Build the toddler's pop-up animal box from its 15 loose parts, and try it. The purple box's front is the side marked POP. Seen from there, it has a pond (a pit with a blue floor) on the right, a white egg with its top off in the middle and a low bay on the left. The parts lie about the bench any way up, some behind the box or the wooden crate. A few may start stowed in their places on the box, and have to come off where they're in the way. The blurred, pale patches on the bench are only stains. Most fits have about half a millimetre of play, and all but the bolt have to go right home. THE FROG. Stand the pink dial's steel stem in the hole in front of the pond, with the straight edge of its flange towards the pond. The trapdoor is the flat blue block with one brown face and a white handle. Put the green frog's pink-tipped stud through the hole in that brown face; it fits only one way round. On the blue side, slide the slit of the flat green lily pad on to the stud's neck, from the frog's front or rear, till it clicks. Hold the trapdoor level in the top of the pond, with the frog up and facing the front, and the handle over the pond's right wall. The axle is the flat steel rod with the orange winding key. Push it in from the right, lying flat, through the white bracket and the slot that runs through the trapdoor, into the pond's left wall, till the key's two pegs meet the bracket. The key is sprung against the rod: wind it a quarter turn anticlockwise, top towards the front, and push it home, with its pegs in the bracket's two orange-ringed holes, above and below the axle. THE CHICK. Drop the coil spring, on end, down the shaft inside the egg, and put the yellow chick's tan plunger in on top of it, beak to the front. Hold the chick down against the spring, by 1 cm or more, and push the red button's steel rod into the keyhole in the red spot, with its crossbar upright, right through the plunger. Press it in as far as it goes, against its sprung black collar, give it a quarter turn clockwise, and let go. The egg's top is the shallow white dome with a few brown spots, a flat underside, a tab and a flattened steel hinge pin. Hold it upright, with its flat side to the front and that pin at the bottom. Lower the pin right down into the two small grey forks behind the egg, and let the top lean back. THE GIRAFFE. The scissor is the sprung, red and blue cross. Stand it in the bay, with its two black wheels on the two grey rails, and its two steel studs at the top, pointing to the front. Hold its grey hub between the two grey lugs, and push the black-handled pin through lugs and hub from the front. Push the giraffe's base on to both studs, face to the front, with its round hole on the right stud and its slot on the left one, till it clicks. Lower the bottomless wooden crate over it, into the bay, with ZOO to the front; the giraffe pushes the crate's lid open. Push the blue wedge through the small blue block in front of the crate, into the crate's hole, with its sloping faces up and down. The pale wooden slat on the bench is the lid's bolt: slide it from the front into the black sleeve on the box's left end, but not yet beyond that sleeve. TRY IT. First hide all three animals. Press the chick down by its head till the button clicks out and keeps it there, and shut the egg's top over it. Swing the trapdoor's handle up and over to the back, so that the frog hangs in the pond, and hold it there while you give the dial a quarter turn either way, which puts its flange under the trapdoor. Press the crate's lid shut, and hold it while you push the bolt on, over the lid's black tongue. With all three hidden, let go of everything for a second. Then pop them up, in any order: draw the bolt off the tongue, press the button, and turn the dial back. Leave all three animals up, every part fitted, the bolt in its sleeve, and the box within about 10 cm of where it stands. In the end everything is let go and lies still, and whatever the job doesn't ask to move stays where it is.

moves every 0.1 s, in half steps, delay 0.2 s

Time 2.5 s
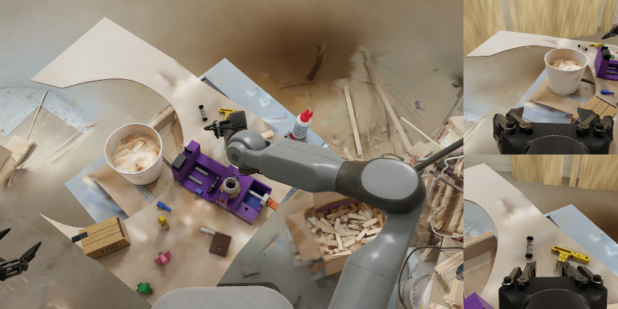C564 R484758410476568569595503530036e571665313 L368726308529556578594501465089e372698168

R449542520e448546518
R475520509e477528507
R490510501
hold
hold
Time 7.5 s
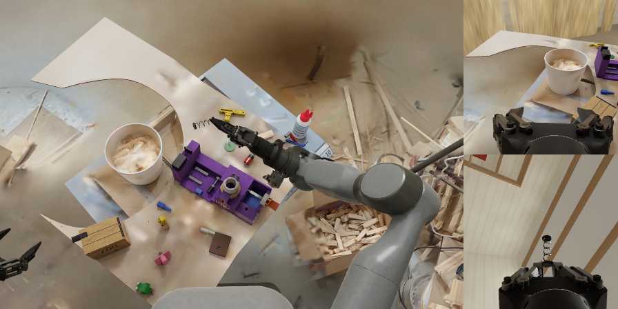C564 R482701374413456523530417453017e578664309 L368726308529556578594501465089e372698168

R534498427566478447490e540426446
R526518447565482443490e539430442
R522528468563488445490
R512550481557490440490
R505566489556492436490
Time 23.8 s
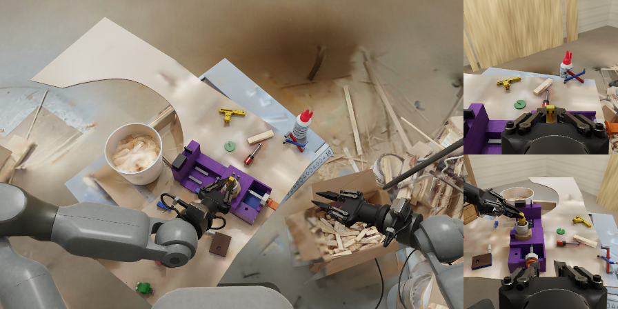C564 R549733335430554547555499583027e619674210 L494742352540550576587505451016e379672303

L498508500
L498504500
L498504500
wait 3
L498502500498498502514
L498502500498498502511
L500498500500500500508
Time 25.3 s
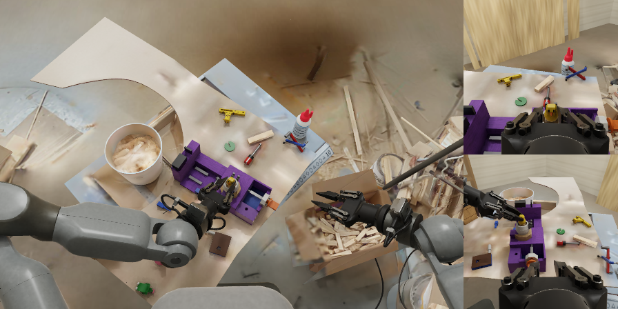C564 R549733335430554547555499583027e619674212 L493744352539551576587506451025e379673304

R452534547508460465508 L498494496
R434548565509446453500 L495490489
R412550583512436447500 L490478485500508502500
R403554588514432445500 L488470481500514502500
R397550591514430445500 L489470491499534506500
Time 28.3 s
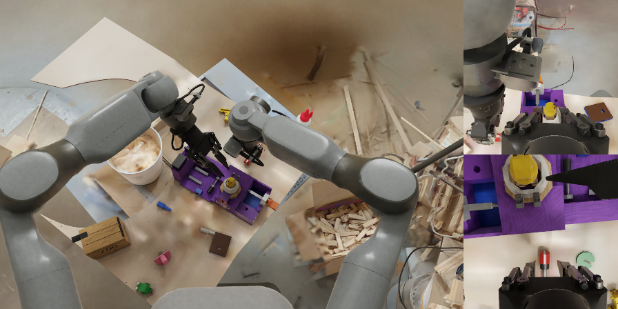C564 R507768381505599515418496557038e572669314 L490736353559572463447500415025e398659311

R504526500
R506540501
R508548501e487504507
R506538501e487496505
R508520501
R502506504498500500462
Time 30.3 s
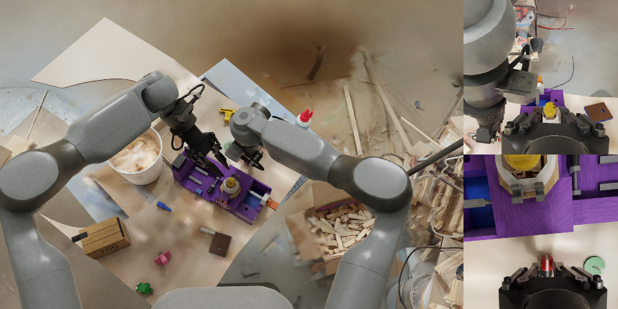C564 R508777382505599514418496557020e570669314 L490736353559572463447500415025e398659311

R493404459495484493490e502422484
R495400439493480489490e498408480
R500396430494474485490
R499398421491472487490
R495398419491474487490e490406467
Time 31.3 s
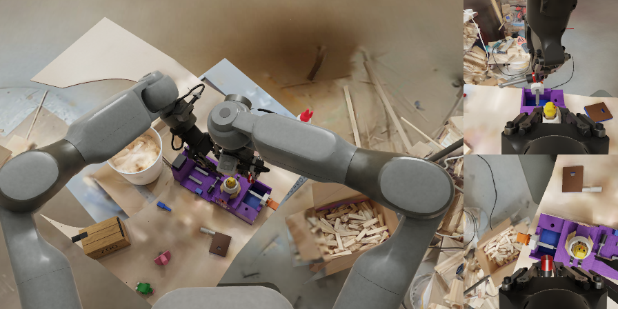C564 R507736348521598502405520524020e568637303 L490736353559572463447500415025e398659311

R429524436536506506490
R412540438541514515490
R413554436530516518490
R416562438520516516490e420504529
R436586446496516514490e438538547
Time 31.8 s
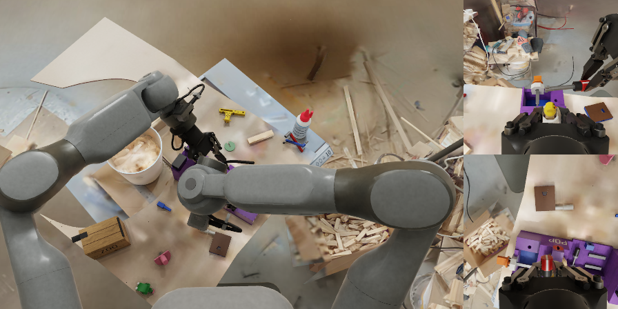C564 R489739333514595528407504536020e559625299 L490736353559572463447500415025e398659311

R453602456477514511490
R474590483473516511490
R490574497475514507490
R501544508486508502490
R509520513
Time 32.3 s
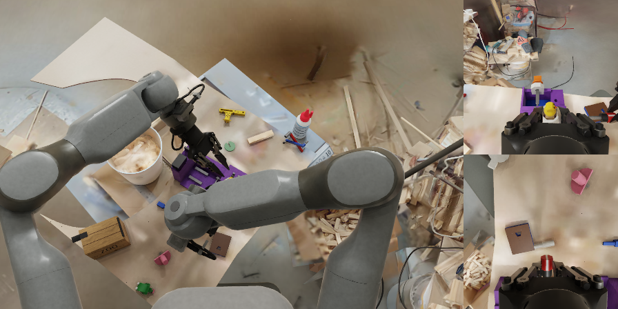C564 R476759324506598518413497549020e550636309 L490736353559572463447500415025e398659311

R505504511
R504500504
R500500502
hold
L515510490492496483483
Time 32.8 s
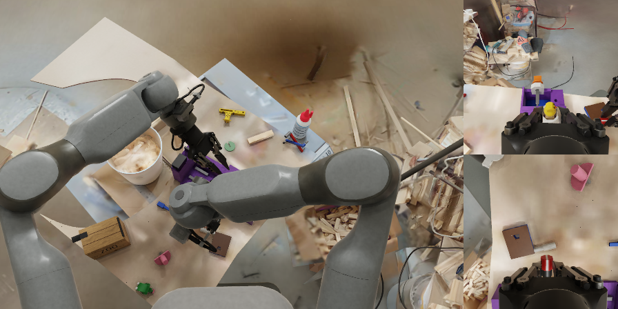C564 R477763325506599513414498551020e551640311 L490736353559572463447500415025e398660311

L531520479482492468483
L516524484484494480489
L507508495496498496500
L504492504
L502494502
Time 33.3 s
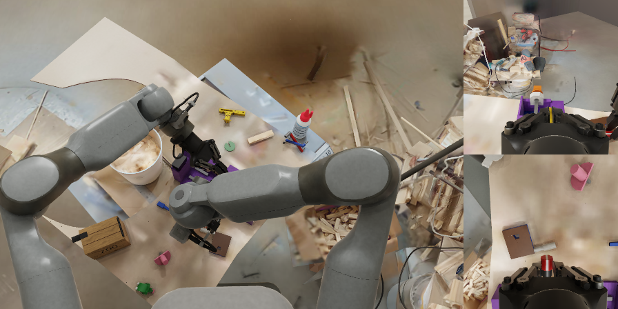C564 R477763325506599513414498551020e551640311 L494740350569560459449499414007e395667312

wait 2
L500502502
L500506502
L500510500
L500512500
L498514500
L498514500
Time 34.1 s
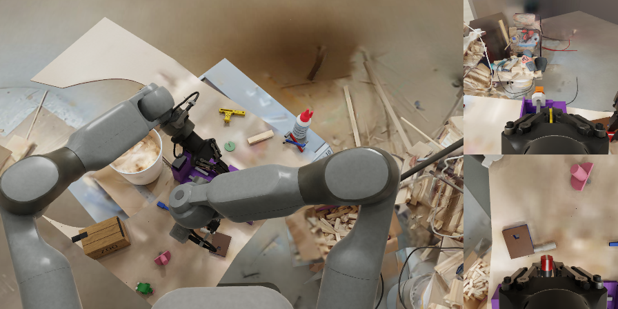C564 R477763325506599513414498551020e551640311 L494739351569560460450500414007e395667312

L500514500
L500514500
L500516500
L498512500e506492501
L498512498e508492501
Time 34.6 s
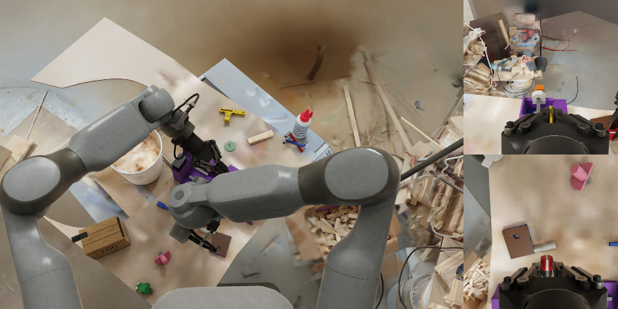C564 R477763325506599514414498551020e551640311 L494742351569560460450500414007e395668312

L498512500
L498514500
L498514500
L498514500
L500510498
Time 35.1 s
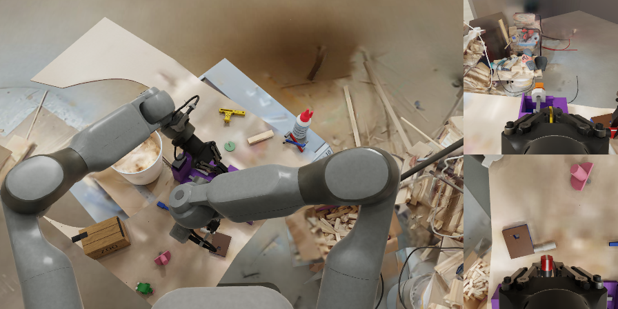C564 R477763325506599514414498551020e551640311 L494744351569560460450501414007e396668312

L498508498
L498506498
L498506498
L498506498
L498506498
L500504500
hold
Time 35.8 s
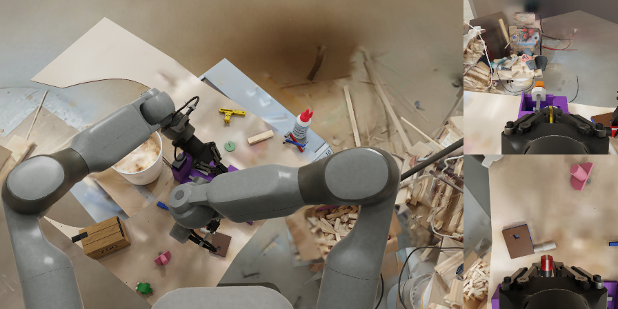C564 R477763325506599514414498551020e551640311 L494745351569560460450500414007e396668312

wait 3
R502498502500502502490
R502498504
R502498504
hold
R502500502
hold
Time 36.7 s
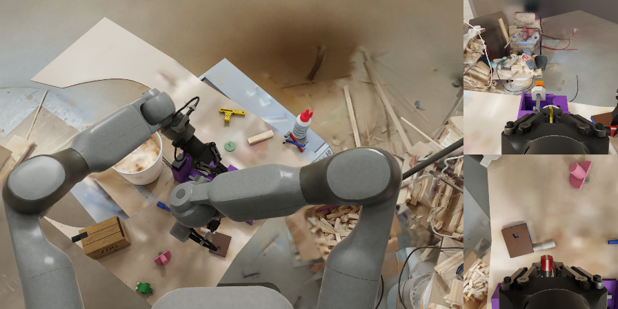C564 R477763326506599514414498552020e551640311 L494745351569560460450500414007e397668312

R502500502
R504500504
R504500504e496492496
R504500504e496490496
R504500504
R504500504
R504500504
R505500507
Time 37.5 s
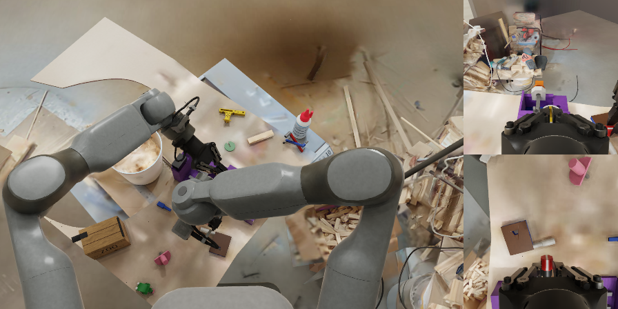C564 R478763327505599514414498552020e552639311 L494745351569560460450500414007e397668312

R507500509
R507500509
R505500509
R505500509
R507500509
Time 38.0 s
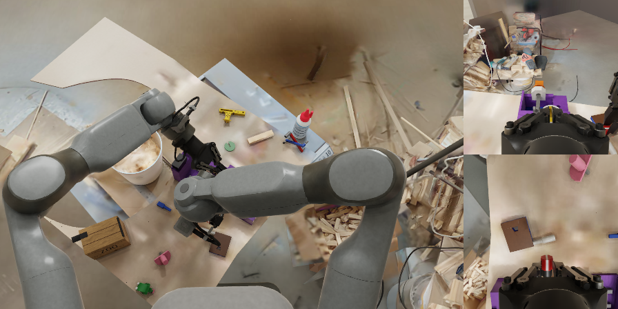C564 R479763329505599513414498552020e552639310 L494745351569560460450500414007e397668312

R505500507
R505500507
R505500509
R507500511
R507500509
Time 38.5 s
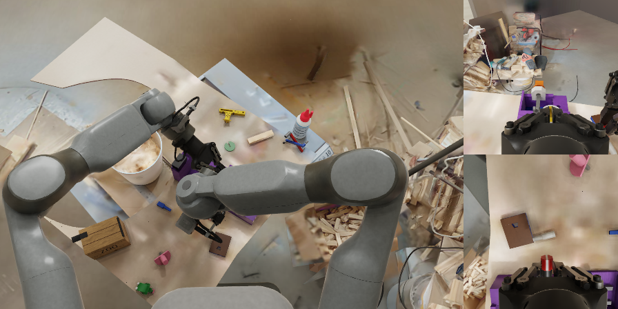C564 R480763331505599513414498552020e553639310 L494745351569560460450500414007e397668312

R505500509
R505500509
R507500509
R505500509
R505500507
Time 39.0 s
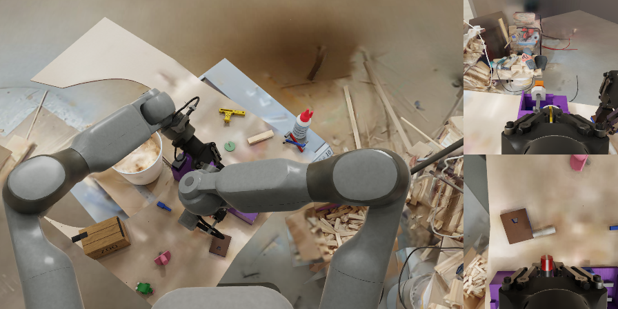C564 R481763333505599513414498552020e554639310 L494745351569560460450500414007e397668312

R505500509
R507500509
R505500509
R505500509
R505500509
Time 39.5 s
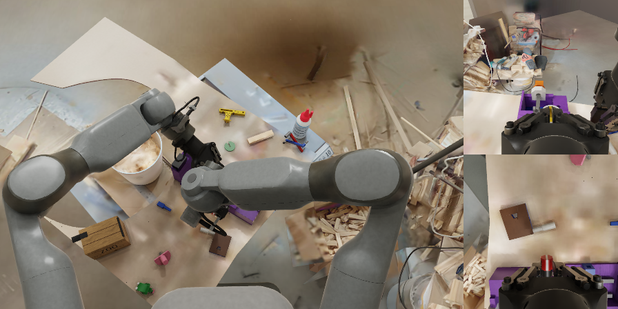C564 R482763334505599513414498552020e555639310 L494745351569560460450500414007e397668312

R507500509
R507500509
R505500509
R505500509
R507500509e510512503
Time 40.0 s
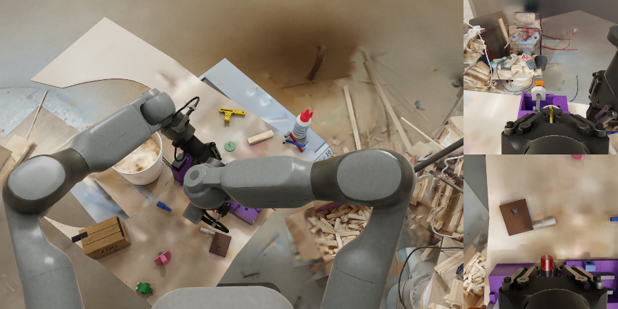C564 R484763336505599513414498552020e556639310 L494745351569560460450500414007e397668312

R505500509e510512503
R503500506
R503500506
R505500509
R505500511
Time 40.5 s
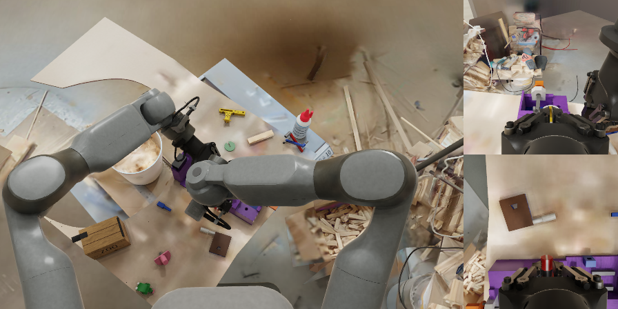C564 R485763338506599513414498551020e557640310 L494745351569560460450500414007e397668312

R507500511
R507500511
R507500511
R507500511
R505500509
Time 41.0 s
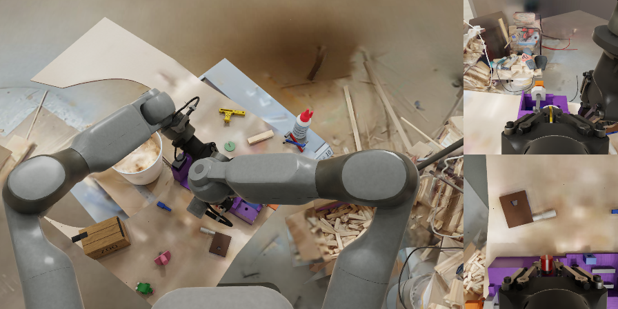C564 R486763339505599513414498551020e558640310 L494745351569560460450500414007e397668312

R503500506
R503500506
R503500506
R503500506
R503500506
R503500506
R503500506
R500500504511502511490
R496498500517502524490
R498496498512500521490
R498496500513500524490
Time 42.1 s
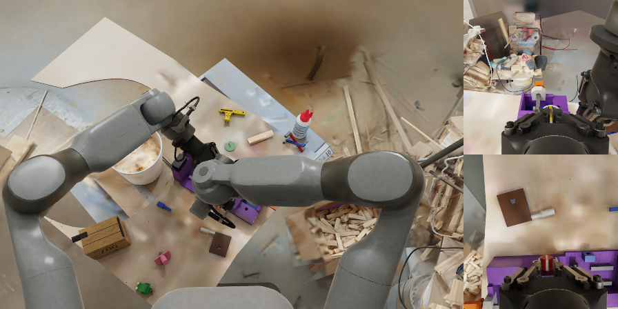C564 R486763340503599516415494552020e560641309 L494745351569560460450500414007e397668312

R498498500519500530490
R500496500520500535490
R500496500520500535490
R500496498520502535490
R500496498518502536490
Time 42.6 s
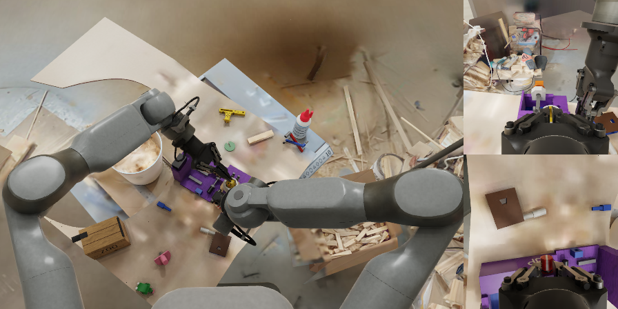C564 R485763340477592532420463547020e582647301 L494745351569560460450500414007e397668312

R500498498518500536490
R502498498520502535490e568554449
R502498498520502535490
R502498498518502534490
R502498498518502534490
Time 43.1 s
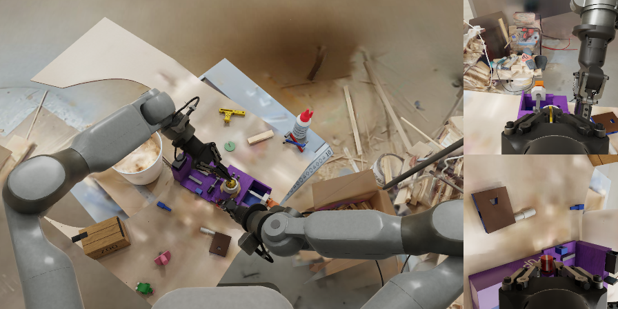C564 R485763340451573548436433537020e600660290 L494745351569560460450500414007e397668312

R504500498518502534490
R504500498518500534490
R504500498518502534490
R502500498520502535490
R502500498520502535490
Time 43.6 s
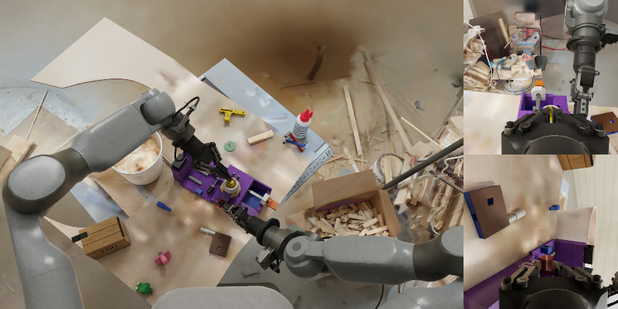C564 R485762340432545558460411523020e609674281 L494745351569560460450500414007e397668313

R500500500518500534490
R498500500518500532490
R498500502520500533490e480574516
R496500504520500535490e474582517
R496500504512500519490
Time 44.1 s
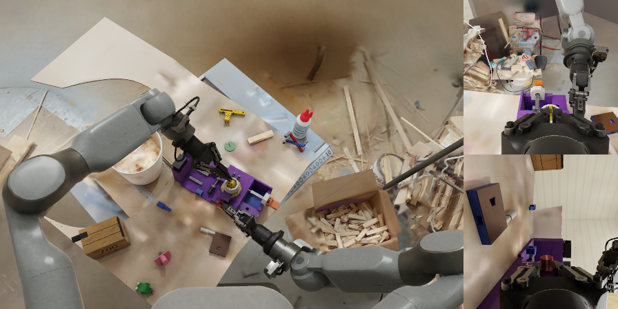C564 R486762340424515563487401508020e608687283 L494745351569560460450500414007e397668313

R496502504503502506490
R496498504
R496498504
R496498504
R496498504
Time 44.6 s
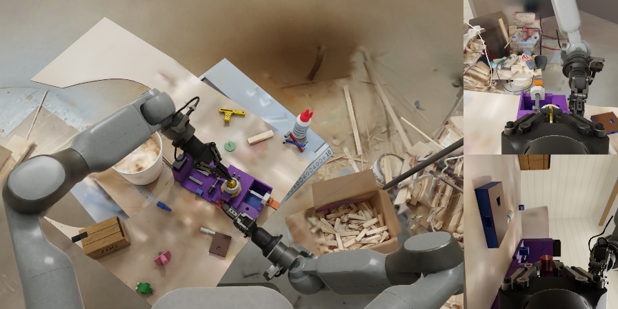C564 R486761340423497564502400498020e605697284 L494745351569560460450500414007e397668313

R496498504
R498498504
R498498502
R500500502
R500500502500500500514
R500500502500500500511
R500500502500500500508
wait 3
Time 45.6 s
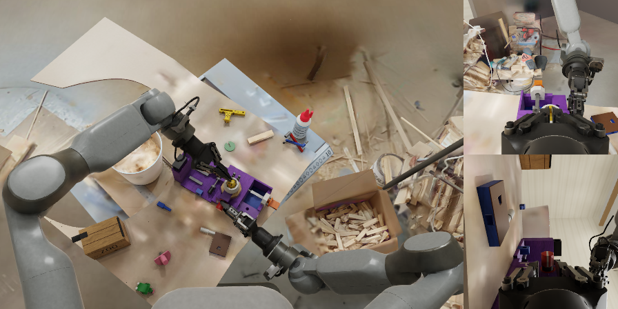C564 R486762341423498564501400498030e605697284 L494745351569560460450500414006e396668312

hold
R505498494 L500494500
R509498489 L500488500
R511494475497498494500 L496474498498498498500
R506490462496494485500 L492462497498496498500
R478484447493484469505 L467462492493486495500
R451488436489476454505 L445464484489478491500
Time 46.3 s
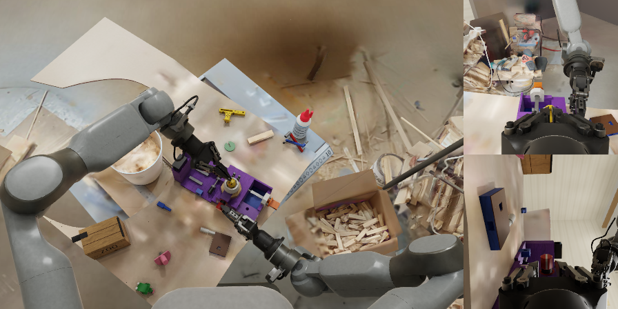C564 R486761337422501563498400500030e606694283 L493743350570559460451499413006e393667311

R428478429490470447500 L412476476483466486500
R412480426489466440500e480424534 L397480466480460482500
R400476420489464438500e441424580 L385488463480456486500
R395474418491462441500 L389486463483456490500
R393478415490458443500 L391482463489456495500
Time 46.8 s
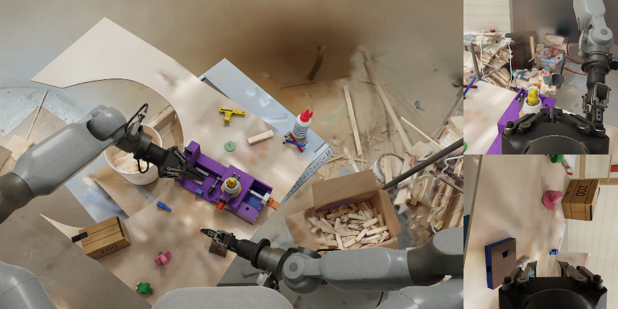C564 R474764320421544543455411507034e609678282 L476736347584548473473493404006e372667298

R396482420490460445500 L391484463492456499500
R418484442496468461500 L391486463494458501500
R438486461501476478500 L393484466496458504500
R472496483499490488500 L391486469501456506500
R486496496 L393484470505456509500
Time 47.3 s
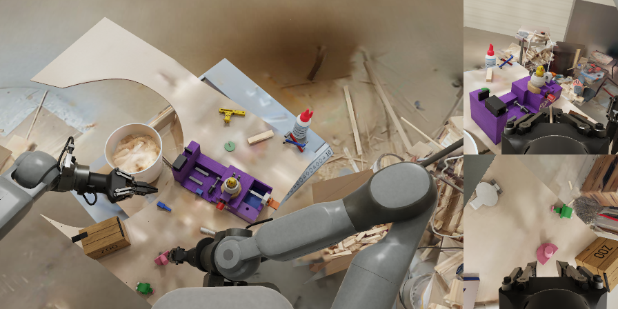C564 R452763301446583514416446496034e574658310 L441734339589545509519482403006e346672256

L398486472512456515500
L406482479520458520500
L438480483516472516500
L461484490513482512500
L482488498507492507500
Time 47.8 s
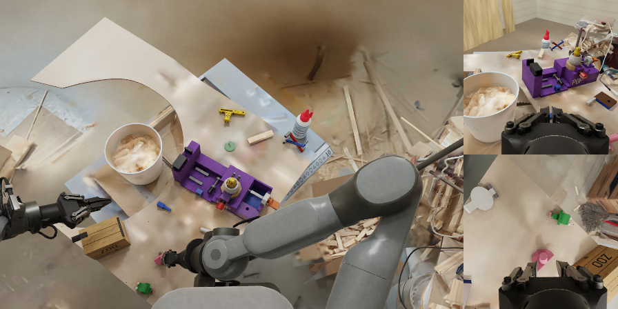C564 R449762299449585512414449494034e567656313 L413734332571554545556494418006e344690214

L498492500
L502496500
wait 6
R496512502500500502496
R492524503498502504500
R490538503
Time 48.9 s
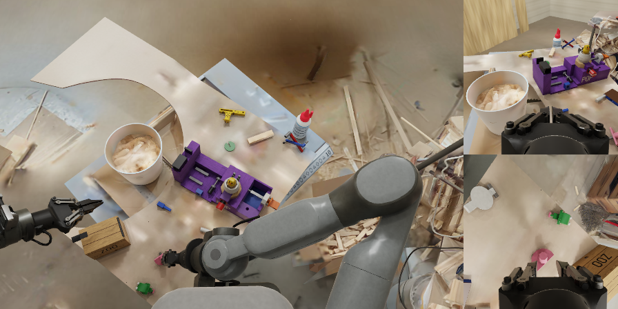C564 R449762300448585513414449494033e567656313 L409732331566555551561499421006e346694207

R486544502496502502500
R488534499
R494522497
R496510498500500500470
R498506498500500500470
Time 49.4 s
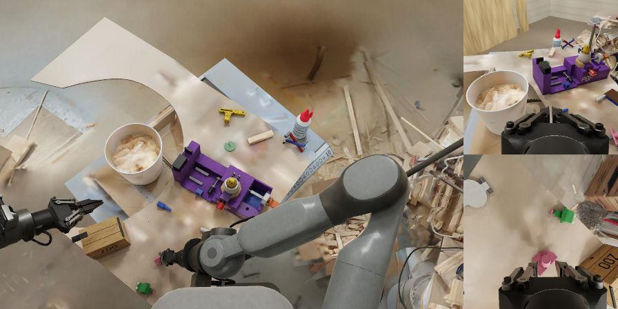C564 R446769301447584512415447496031e564661315 L409732331566555551561499421006e346694207

R500504496500498500482
R500502496500500500487
R500502496498500500487
R501504494498500500487
R500502496
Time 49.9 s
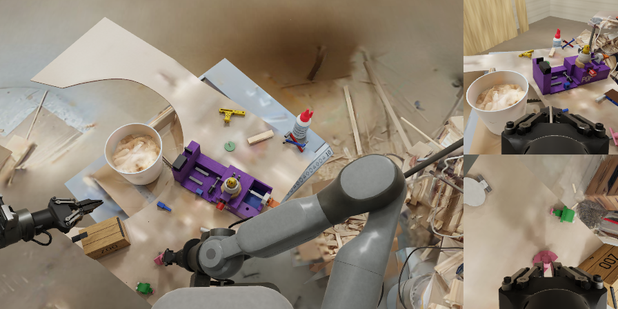C564 R445770301447584513415447496014e563662316 L409732331566555551561499421006e346694207

R502502498
R502502498
R502502496
R502502496
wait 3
R502490498
R502478498
R515458506494506501490
R526440515487512505490
R559442533475526507490
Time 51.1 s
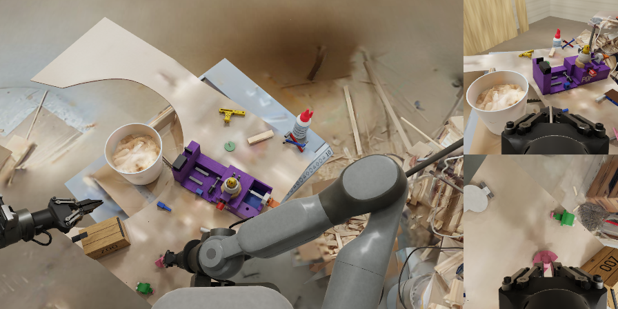C564 R446769300448585511415448497014e564662315 L409732331566555551561499421006e346694207

R587448546465540510490
R605458564461550508490
R608464575459554503490
R609468585458556499490
R607472589458554497490
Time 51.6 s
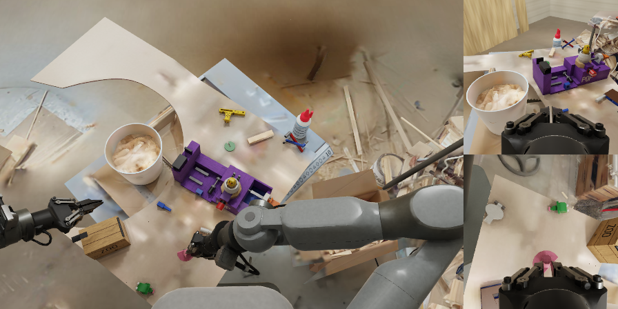C564 R466758305447585498421451538015e592661298 L409732331566555551561499421006e346694207

R604474594462554498490
R604476594462556496490e540516448
R598480596465556492490
R589484601469554492490
R569496584479542494490
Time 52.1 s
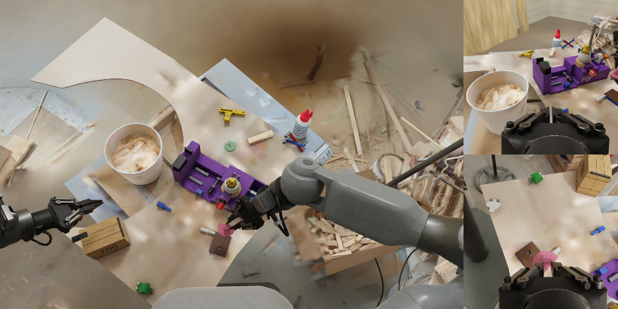C564 R493753323448585489450481584015e607664282 L409732331566555551561499421006e346694207

R553506568485532492490
R528512535491516495490
R510516517
R502510504
R501504506
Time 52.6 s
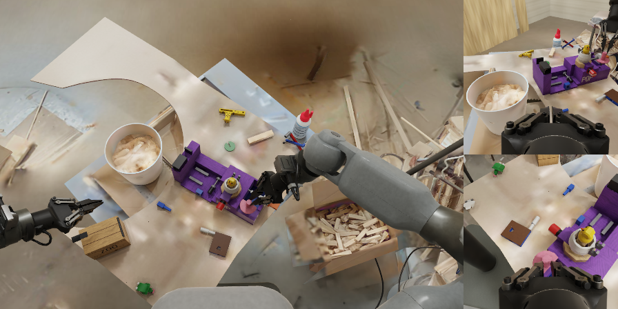C564 R507754338449585489475498597015e607665282 L409732331566555551561499421006e346694207

R501500506
R499498506
R499498506
R501498506
R502498504
hold
hold
R500500502
R500502502502498502490
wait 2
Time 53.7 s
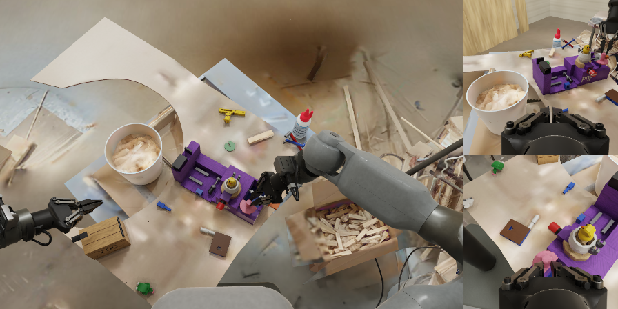C564 R507755338449585489475498597015e607665282 L409732331566555551561499421006e346694207

R500504500
R500504500
R500506498
R500506498
R500506498
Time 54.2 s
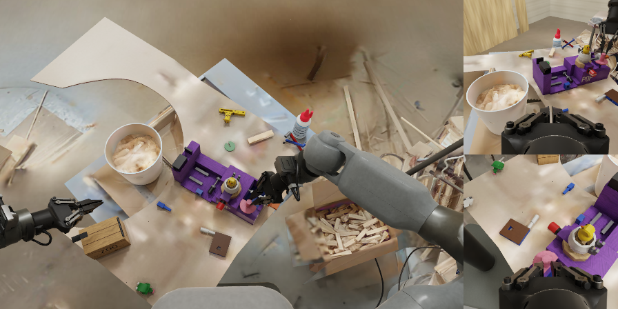C564 R507755338449585489475497597015e607665282 L409732331566555551561499421006e346694207

R500506498
R500508498
R500508498
R500510500
R500514500
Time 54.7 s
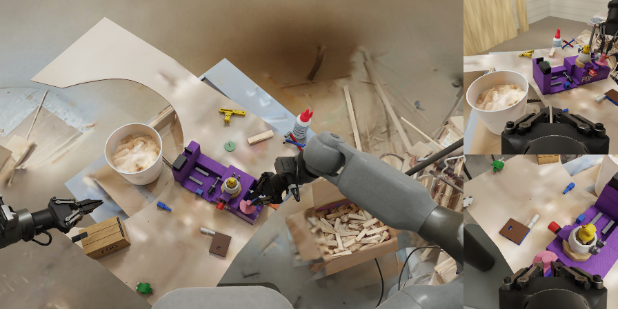C564 R507756338448585489474497597015e607666283 L409732331566555551561499421006e346694207

R500514502
R502512502
R502510502
R500512502
R500512502
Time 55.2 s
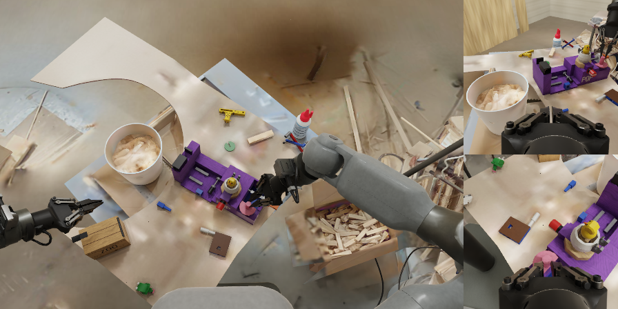C564 R507759338448585489474497597015e607666283 L409732331566555551561499421006e346694207

R502512502
R502512502
R502512502
R502512502
R500512502
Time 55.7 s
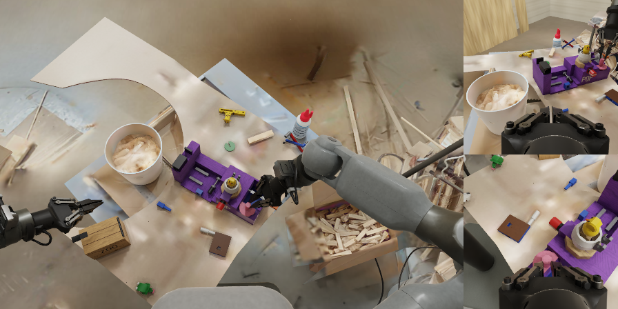C564 R506761338448585489474497597015e607667283 L409732331566555551561499421006e346694207

R502508502
R502506502
R500500500
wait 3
R500500500500500500514
R500500500500500500511
R500500500500500500508
hold
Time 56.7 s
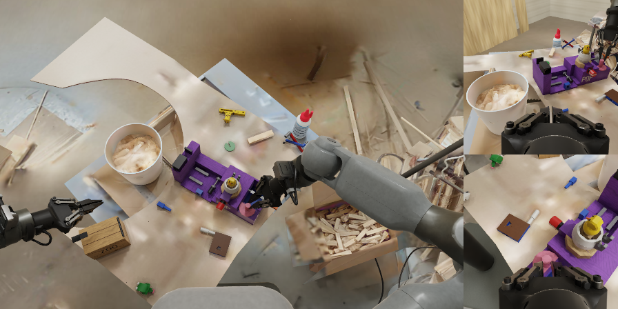C564 R506762338448585489474497597020e606667284 L409732331566555551561499421006e346694207

hold
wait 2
R504494500 L506510485500508504534
R506488501 L513520471499516506534
R510470501498500504500 L525542442499532510524
R510456501495502507500 L534560417498546516507
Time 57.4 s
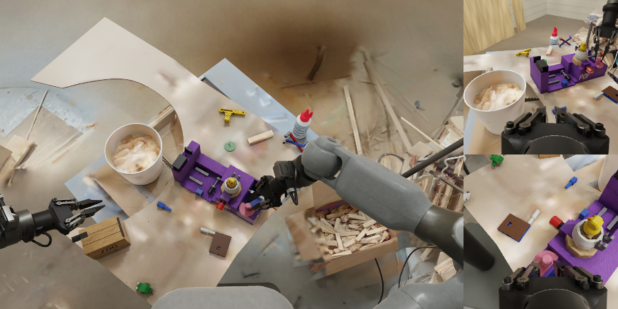C564 R507761338448585488474497597024e607667283 L410733329567556548558501418025e346694207

R496446498487508525500 L537572404496550520500
R481442488479512540500 L542572398496554520500
R476454477468518553500 L544574394494556519500
R467460468461520562500 L542574396494554519500
R469472468459520558500 L540570398496552520500
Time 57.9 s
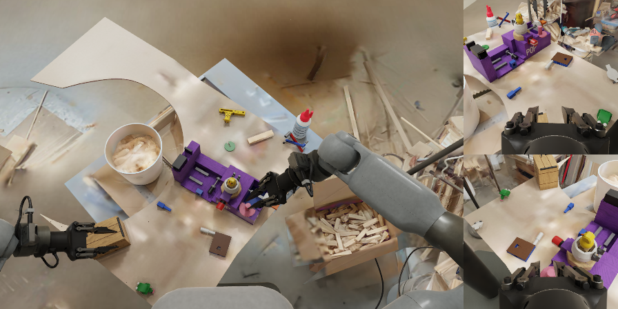C564 R505751335435574483477503597024e610668279 L418747310572567521522506403040e345690209

R471476469462516554500 L539566402496552518500
R480484478473512539500 L533546425495538511500
R490496485481508524500 L522530448495524507500
R495496491490504513500 L509516475498512504500
L505506491
